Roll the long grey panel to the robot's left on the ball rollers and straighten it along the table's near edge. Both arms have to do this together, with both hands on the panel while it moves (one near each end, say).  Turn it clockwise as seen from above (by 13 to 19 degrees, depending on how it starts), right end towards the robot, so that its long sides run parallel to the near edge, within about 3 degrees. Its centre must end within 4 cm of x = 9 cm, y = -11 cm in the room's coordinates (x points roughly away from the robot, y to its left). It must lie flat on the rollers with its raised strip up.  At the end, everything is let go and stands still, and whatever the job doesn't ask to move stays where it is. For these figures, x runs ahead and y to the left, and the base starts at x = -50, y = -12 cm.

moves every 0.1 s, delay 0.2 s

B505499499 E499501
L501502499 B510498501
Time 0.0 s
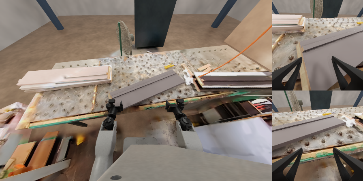C557 R576652321500537593600503499089e568639162 L455656321501539592600498500087e460640163 E500558

L501503498 B515497502
L500502498 B518496503
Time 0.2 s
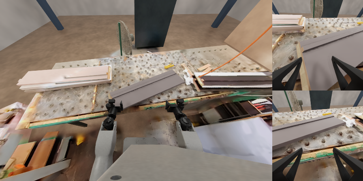C557 R576652321500537593600503499089e568639162 L455655321501539592600498500087e460640163 E500558

L501502499 B519495503
B519495503
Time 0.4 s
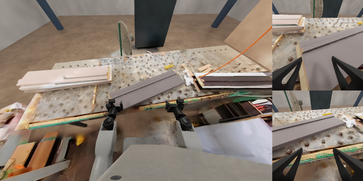C557 R576652322500537593600503499089e568639163 L455655322501539592600498500087e461640164 E500558

B519495504
B519495504
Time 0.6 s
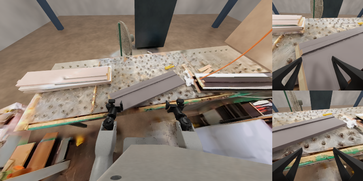C558 R583656323501537593600503498089e574644165 L462660325502539592600498499087e466645166 E500558

B520495503
B520495503
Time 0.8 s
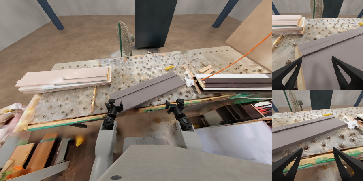C557 R579653321500537593600503499089e571641163 L457657322501539592600498500087e463641163 E500558

B520494503
B520494504
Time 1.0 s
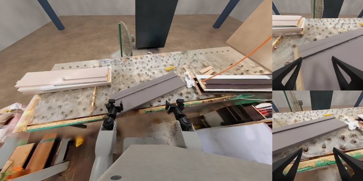C557 R581656321500537593600503499089e573644163 L459660322501539592600498500087e465644163 E500558

B519494504
B519495503
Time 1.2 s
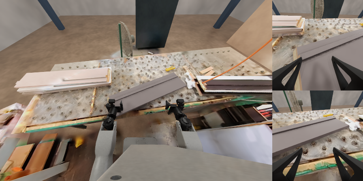C557 R580651329500537593600503499089e572638170 L459654330501539592600498500087e464639171 E500558

B519495503
B519495503
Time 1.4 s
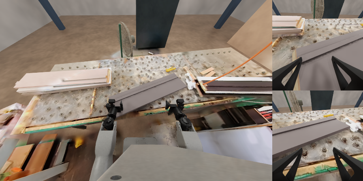C557 R575656327500537593600503499089e567643168 L454659327501539592600498500087e460644168 E500558

B519495503
B520495504
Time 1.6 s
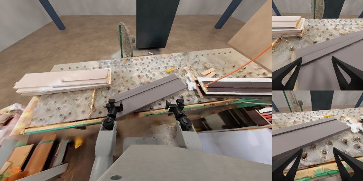C557 R578656327499537593600503500089e571644168 L456660326500539592600498501087e463644168 E500558

B520495504
B520495504
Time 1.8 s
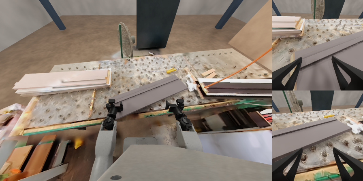C557 R579653323500537593600503499089e571640164 L457656323501539592600498500087e463641164 E500558

B519495503
B519495503
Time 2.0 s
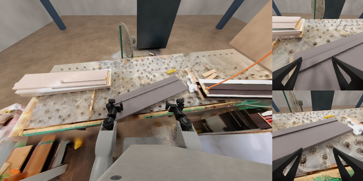C558 R576655321500537593600503499089e568643162 L455659322501539592600498500087e460643163 E500558

B519495503
B519494503
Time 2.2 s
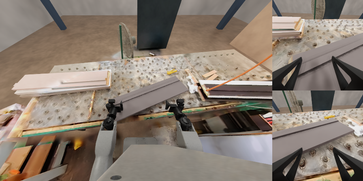C557 R577655324500537593600503499089e569643165 L456659324501539592600498500087e462643165 E500558

B519494504
B519494504
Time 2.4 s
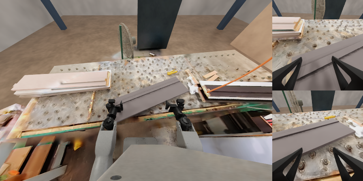C557 R577655322500537593600503499089e570643163 L456659322501539592600498500087e462643164 E500558

B519495504
B519495503
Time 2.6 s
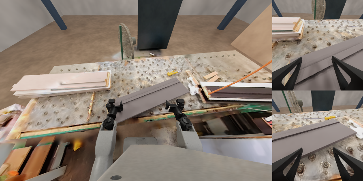C557 R575655323500537593600503499089e567642164 L454658324501539592600498500087e459643165 E500558

B520495503
B520495503
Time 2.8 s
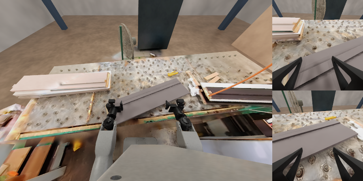C557 R577654325499537593600503500089e572642166 L456658324500539592600498502087e464642166 E500558

B520495503
B520495504
